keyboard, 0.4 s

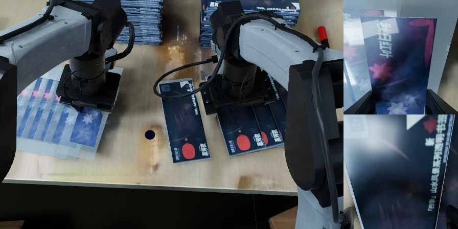R 165 691 379, 14 99 2, 97 -14 18, 88. L -125 669 356, -9 100 -3, 99 8 -14, 47. Camera 714, 4 89 46, 100 -5 0

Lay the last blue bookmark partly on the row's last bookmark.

L> a5 f14 w1 x6
